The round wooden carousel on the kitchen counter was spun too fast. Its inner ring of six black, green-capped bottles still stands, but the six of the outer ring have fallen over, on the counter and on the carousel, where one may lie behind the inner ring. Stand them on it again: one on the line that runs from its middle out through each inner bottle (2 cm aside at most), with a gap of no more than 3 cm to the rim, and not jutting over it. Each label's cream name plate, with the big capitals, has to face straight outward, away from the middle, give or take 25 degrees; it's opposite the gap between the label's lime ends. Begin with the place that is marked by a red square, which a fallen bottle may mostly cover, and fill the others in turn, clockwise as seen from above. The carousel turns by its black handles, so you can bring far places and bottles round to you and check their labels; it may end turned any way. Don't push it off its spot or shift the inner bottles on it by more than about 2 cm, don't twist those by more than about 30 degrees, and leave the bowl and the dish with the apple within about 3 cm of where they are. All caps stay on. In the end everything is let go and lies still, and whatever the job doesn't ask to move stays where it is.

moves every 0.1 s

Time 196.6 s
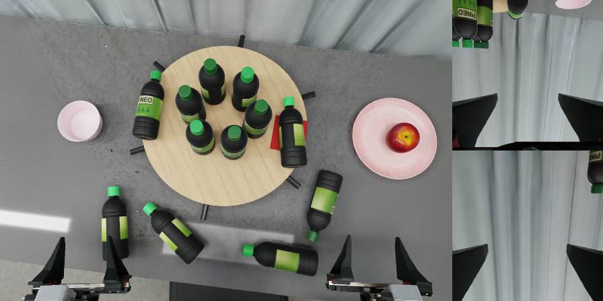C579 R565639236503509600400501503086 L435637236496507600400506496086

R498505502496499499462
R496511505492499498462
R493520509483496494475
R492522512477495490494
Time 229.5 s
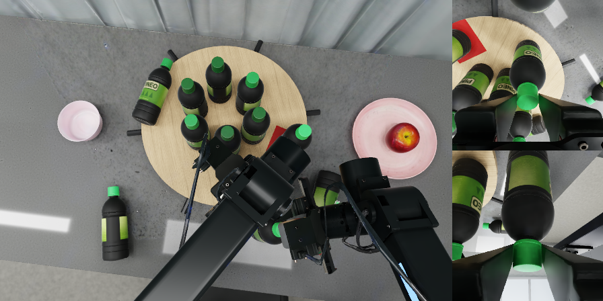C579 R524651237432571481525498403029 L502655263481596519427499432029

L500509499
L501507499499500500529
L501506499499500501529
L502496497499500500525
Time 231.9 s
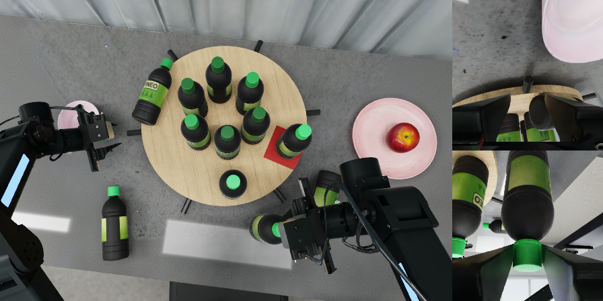C579 R524651237432571481525498403029 L424696297562573529479479596048

L518525505520517494500
L530520506510509494500
L533522505504504493500
L529522501499501492500
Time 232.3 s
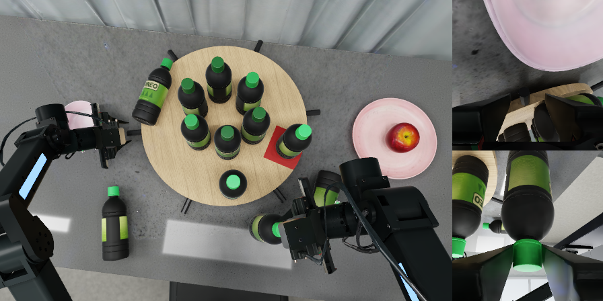C579 R524651237432571481525498403029 L430703301564570532490465593048

L524519500499500492500
L517514497498500492491
L514510495498501493491
L512507490497500493474
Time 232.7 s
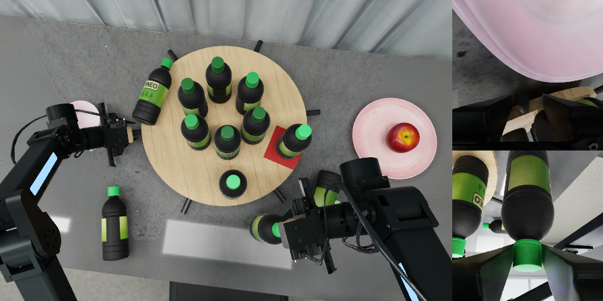C579 R524651237432571481525498403029 L433706302564569533490465593036

L511506487497498493478
L511505479496494493488
L511502475496491493500
L513504466493489492500
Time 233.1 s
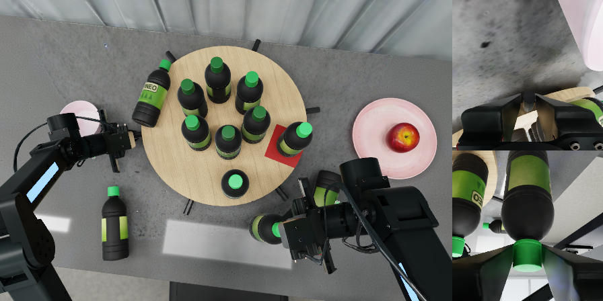C579 R524651237432571481525498403029 L433706298561569539481465592020

L515506461491488491500
L518506458490486491500
L519506457490485491500
L523506456490484491500
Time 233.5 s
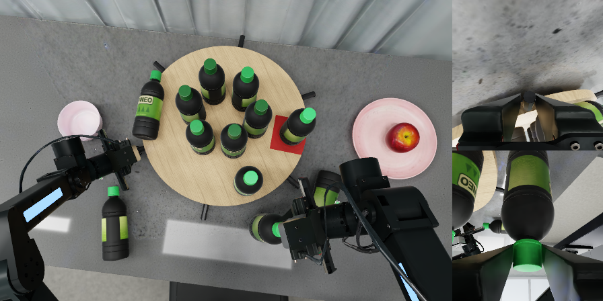C579 R524651237432571481525498403029 L436705286554570546462471588020

L525506455491484490500
L529506455491484489500
L531505454490484489500
L535505454490484488500
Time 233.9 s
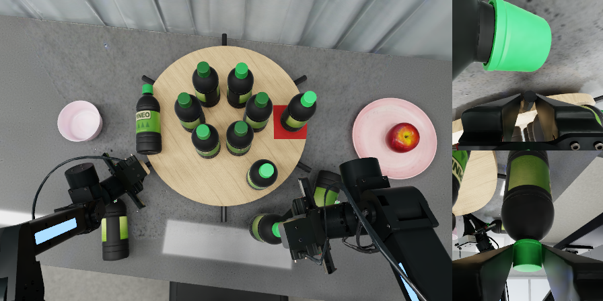C579 R524651237432571481525498403029 L442705274545571555441477578020

L538505453490484487500
L541505455491485486500
L543504456491485486500
L542503460492486487500
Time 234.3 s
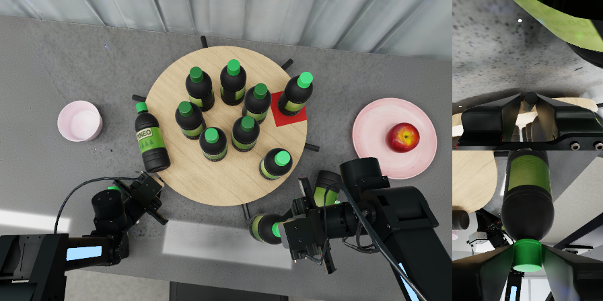C579 R524651237432571481525498403029 L452706263535571561422486561020

L540502463492488487500
L535502470494491488500
L531502474495494489500
L525502480496497490500
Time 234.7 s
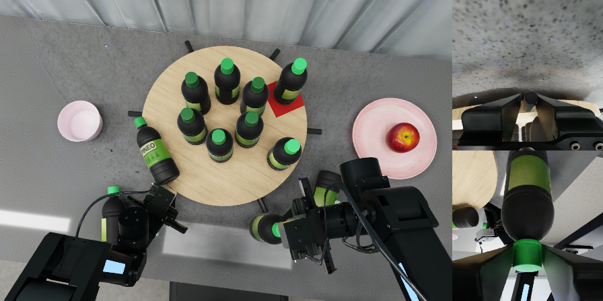C579 R524651237432571481525498403029 L461706257529571564413493548020

L521502482496500491500
L516502485496503493500
L514502486497504494500
L513502487497505494500
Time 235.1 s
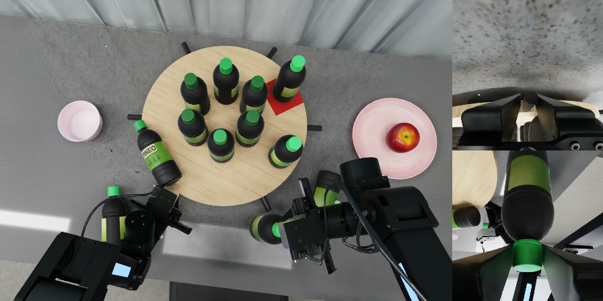C579 R524651237432571481525498403029 L462706256528571565411494544020

L512502487497506494500
L512502487497506494500
L513502487497506494500
L512502488497506495500
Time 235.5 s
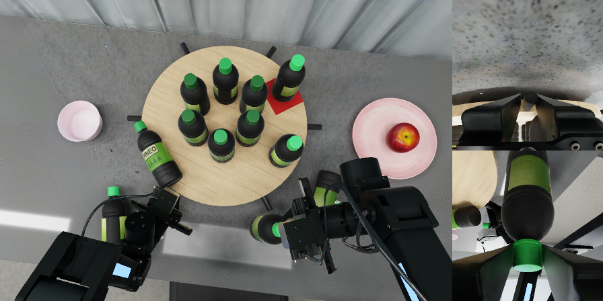C579 R524651237432571481525498403029 L463706255530570565411496545020

L510502490497505496500
L507502492497504497500
L504503495498502499500
L501503497
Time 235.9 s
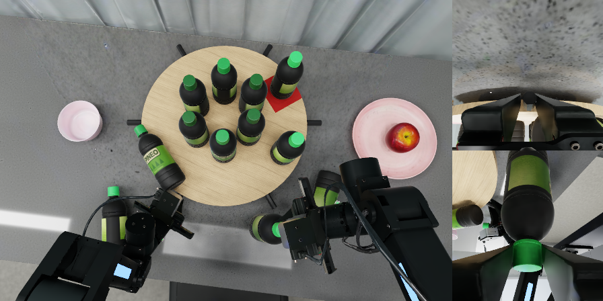C579 R524651237432571481525498403029 L466706254535570562413500549020

L499502498
L499501499
L498501499
L498501499
L499501499
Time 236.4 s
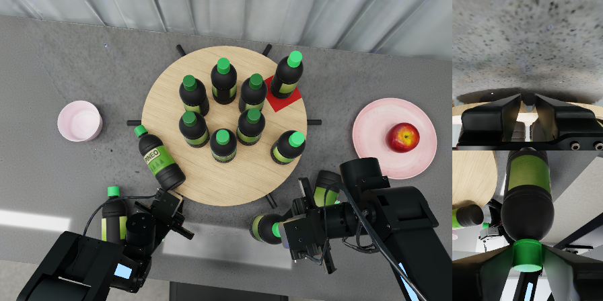C579 R524651237432571481525498403029 L466706253535570562413500549019

hold
hold
hold
R494500505 L496494495
R489500509 L492487490
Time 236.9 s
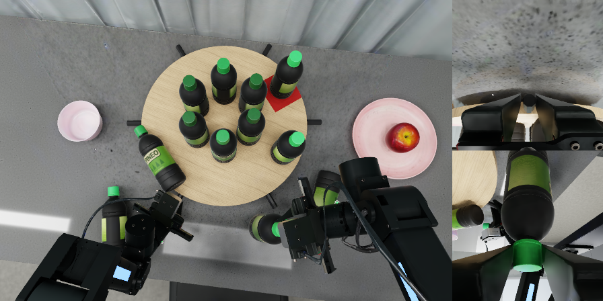C579 R523651238432571481525497403029 L465706251534572561413500549020

R476499523 L487474489496497493500
R465499533501499500490 L484462493492494487500
R455499542 L482454510484487482538
R451499544501499501490 L478453525477482483538
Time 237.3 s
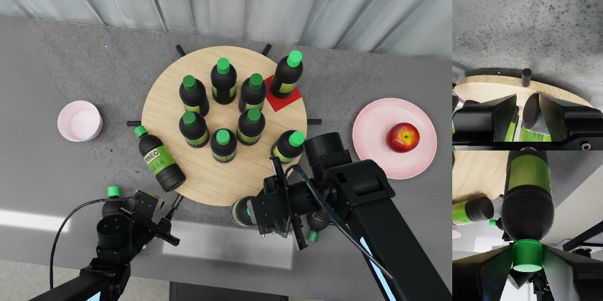C579 R509651249434572479527497404029 L460691251542573554411523539041

R456499540 L477455539471477485526
R462499534 L476461542467474488507
R475499524 L476473548466471493500
R484500517 L475483553465469497500
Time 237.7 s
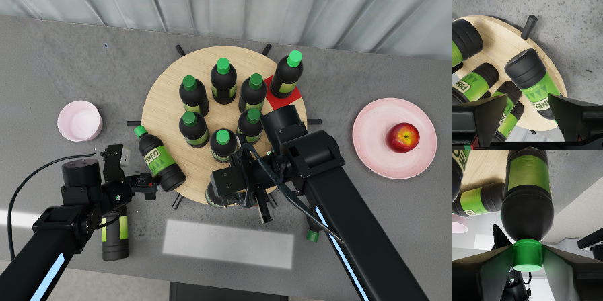C579 R496652258433571478528497404029 L453677269541583537411546496057

R493500510 L473502555467469504500
R497500506 L471514557471470509500
R499500504 L472521550477475512500
R499500505 L474519543483480514500
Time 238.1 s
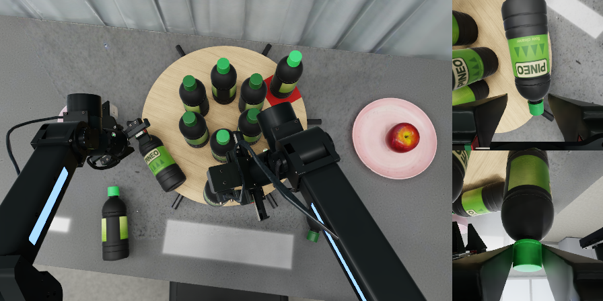C579 R494652259433571478528496404029 L445681289528595516417532454057

R499500505 L479510530490486512500
R499500504 L483503520495491511500
R499500503 L487499512498495508500
R500500502 L489500508501497506500
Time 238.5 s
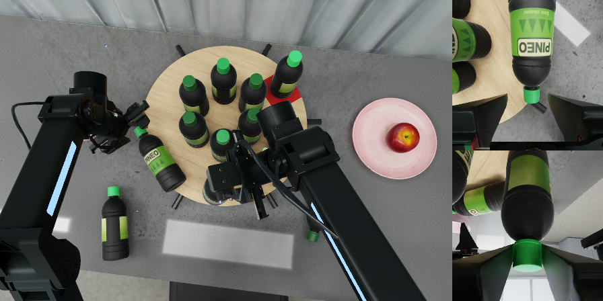C579 R494652260433571479527497404029 L442683295520598509420522444057

L490501506501498504500
L490501507502499504500
L490500508503499504500
L490501507503499504500
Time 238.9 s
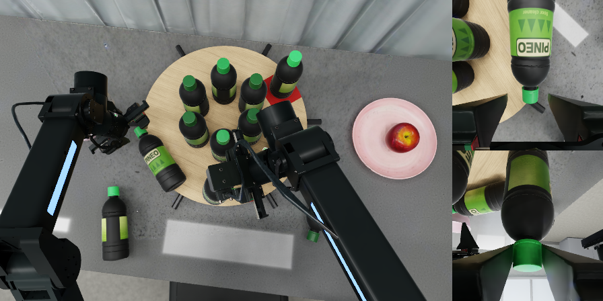C579 R494652260433571479527497404029 L441683295519598509420520443057

L492501506502500503500
L495500504
L497500502
hold
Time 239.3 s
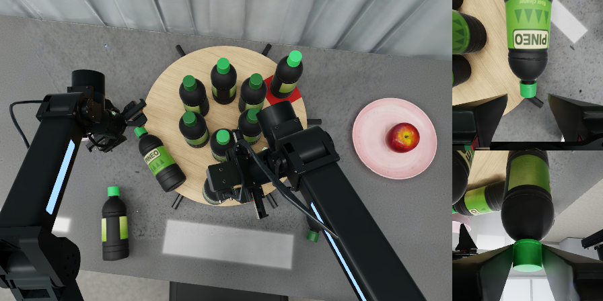C579 R494652260433571479527497404029 L440683296516598510420520444057

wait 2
R503504502502499495490 L501507500
R505508504504499491490 L503513501
R506512504505500490490 L505524502
R506513503504500491490 L507532503
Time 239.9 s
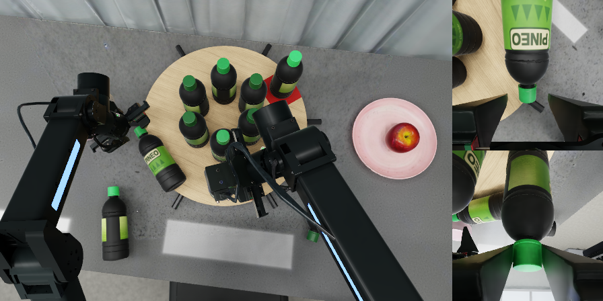C579 R495654261439577482528499404029 L440689296516598510419519444057

R504512502502500494490 L506528503
R503510500501500497490 L504520503
R501511499 L502509503501498500465
R501511499 L501505501501498500465
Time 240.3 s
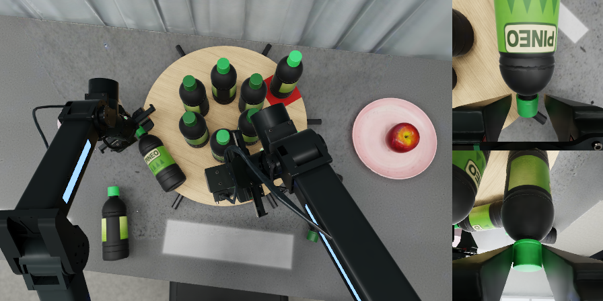C579 R496657262441579483528500404029 L442695297516598510420519444037

R501509500 L501502500501499500478
R501508500 L501501500500500500494
R501506500500500498530 L500493498501499500494
R502505499500500498530 L499484496501499501494
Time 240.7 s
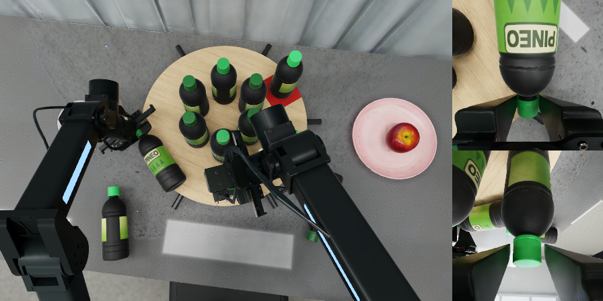C579 R495657262439578483528501404046 L441695297516598511420519443029

R508499500500500497521 L497461490500500500505
R516496501500501495500 L497440485
R529490500504498492500 L504428480498501503500
R538487498508494488500 L510429479497500508500
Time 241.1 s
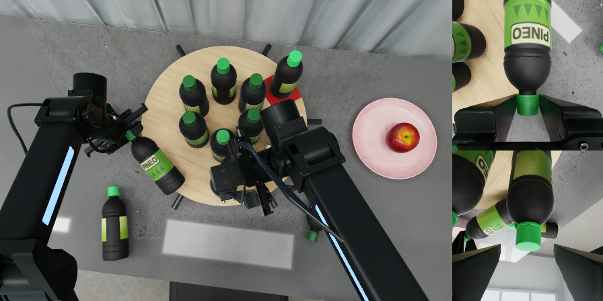C579 R499651263439578485529505405058 L441677291511599508419514443029

R547504488514488482500 L517441482504498516500
R552522478518483478500 L523451484511498521500
R554540471520479474500 L520462489520497522490
R555547471522477473500 L514469493526497521490
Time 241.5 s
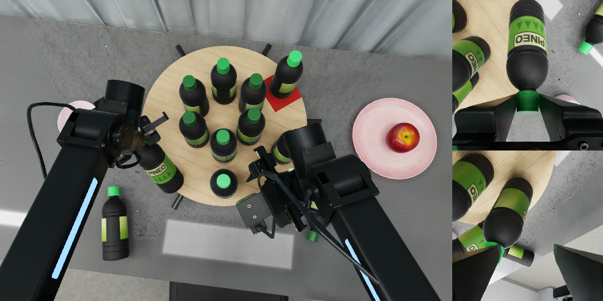C579 R515656254456590493550518416058 L450663284485597520417498445029

R554551470521477472500 L509471494531497519490
R554551471520477472500 L504469497534497520490
R553550471517477472500 L502469500533499517490
R553549470516477472500 L501469503531500515490
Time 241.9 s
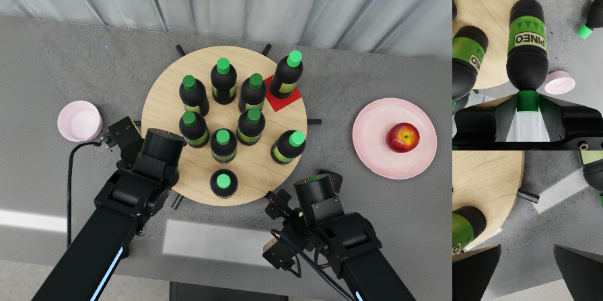C579 R532673242480598507577520439058 L453658278465581547416495446029

R554548469514478473500 L501472507522514507490
R555547469512479473500 L502475511514527502490
R551540474509483476500 L504478515509539499490
R546533477507487479500 L507480517508544499490
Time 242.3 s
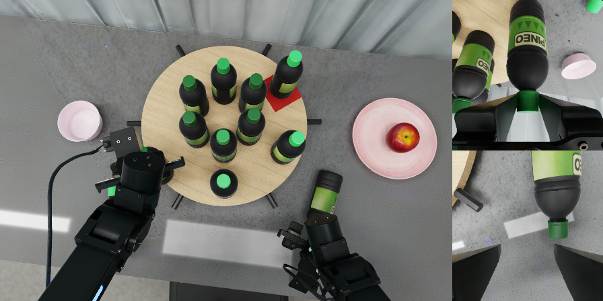C579 R547689231499598518592509462058 L453657278484576563403498478029

R535521485505492484500 L511480518509548498490
R528514488503495487500 L512479518509549498490
R520506494502498490500 L514478518510550497490
R516504494500500491500 L515478517509550497490
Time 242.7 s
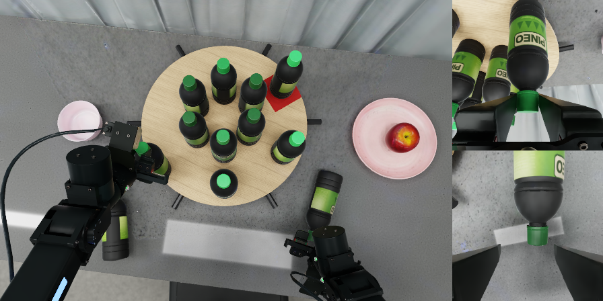C579 R552693229503597524595505468058 L454657280523577560406501534029

R513503495499501492500 L515480515509548496490
R513503493499501493500 L515481512508545496490
R513503493499501493500 L515482508507534495490
R513503493498501493500 L514482505507525495490
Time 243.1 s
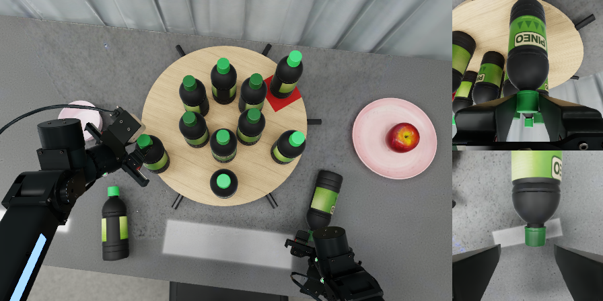C579 R553693228505597524595503468058 L455656283548576545430502571029

R510502495498501494500 L513482504506514495490
R507501496499500496500 L511482504506508494490
R504501498 L510482505506505494490
R502501499 L510481506506504494490
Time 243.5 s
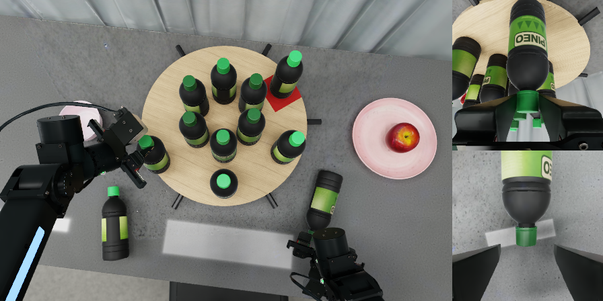C579 R556694227509597523595499468058 L456656283550576541435502576029

L509481506506503494490
L510481506506503494490
L508484505505503494490
L506487504504502496490
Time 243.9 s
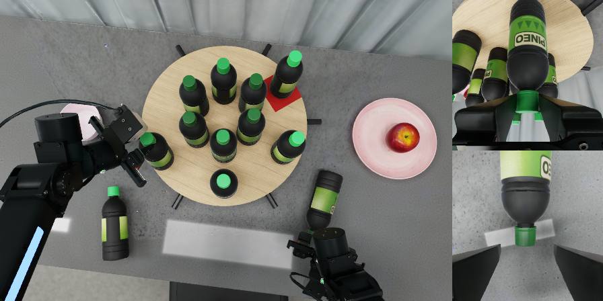C579 R556694227510597523595498468058 L458654284554572543437502577029

L503492502503501498490
L501496501
hold
hold
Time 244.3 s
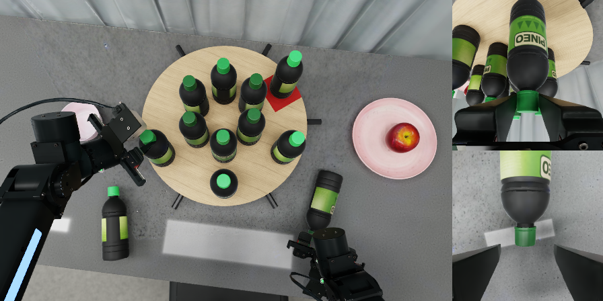C579 R556694227510597523595498468058 L458652285555571544437501578029

hold
R500506501 L500504500501500499490
R501512503 L499508500503500497490
R502522506 L499509501503500497490
R502529509 L499508502503500497490
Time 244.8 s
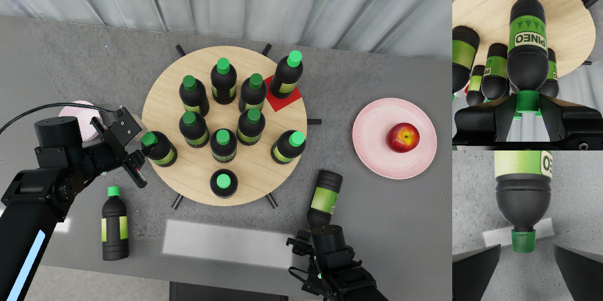C579 R557700228510597522595497468058 L458654284557568546437501578029

R501524509 L499507503503500498490
R500516509 L500509501
R499508506502500501465 L500510500
R499504504501500501465 L500510500
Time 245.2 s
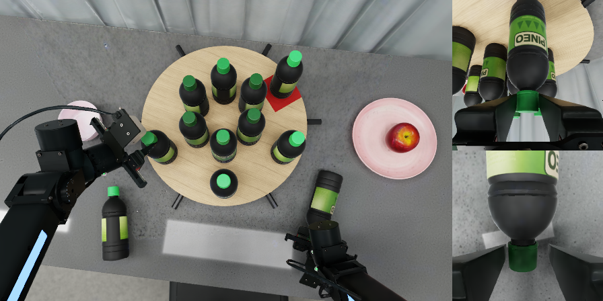C579 R557706230510597523595498468038 L458656285557567548437499577029

R499501502500500501478 L500509500
R500500500500500500493 L500508500
R500491500499500500494 L500506500499500500529
R500481500499500500494 L500505500499500500529
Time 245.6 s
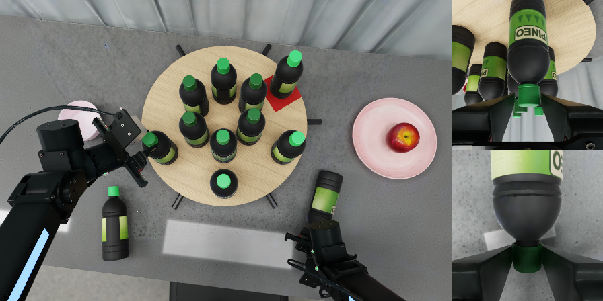C579 R556704230509597522595498468030 L459656286560564548438499578045

R500458501501500500504 L493502495498499501521
R501440502503500499500 L485503488496498504500
R501432502500500500490 L472503486497500507491
R501433498494500501490 L462507485497502509490
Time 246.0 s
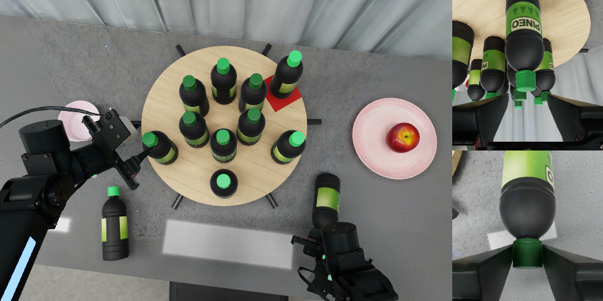C579 R556683231508597523595500468030 L454650284560563550439495579051

R500448495482500505490 L456526498498506514494
R499462494473500509490 L457541510500509519500
R499474493469499511490 L459562519500513524500
R498477493468499512490 L458571522499514528500
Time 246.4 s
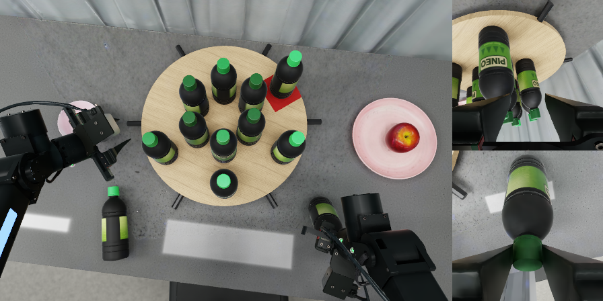C579 R556670231499600490595498467029 L440660292553570548453478585048

R498479493468499513490 L462575522499517530500
R497478492468499514490 L466577520499519532500
R496481490475499511490 L478579515497520531500
R495484488480500508490 L487580511495519531500
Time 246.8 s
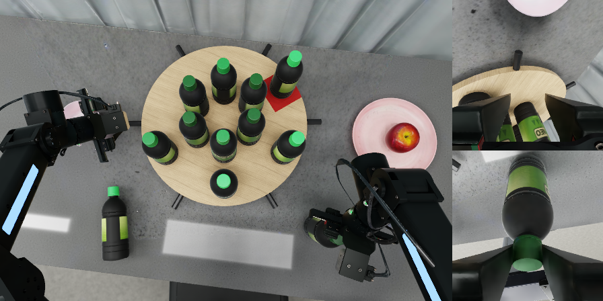C579 R557665231488590459595498469029 L431683304538583541484462591048

R495487490488500505490 L496567504493513522500
R496490491493501504490 L498555498492506515500
R496491492496501503490 L498545496493501509500
R496492493496501502490 L497544495493499506500
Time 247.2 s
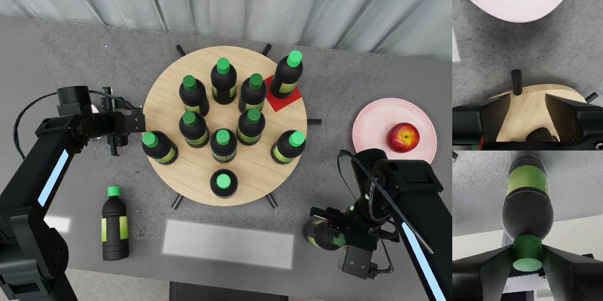C579 R557665231487588454595498469029 L433697309531587537498461592048

R496492492496500502490 L497540493493498505500
R496492492496500502490 L498536492493498505500
R496493493497500502490 L496528490493498505491
R498495497 L494525488493498505491
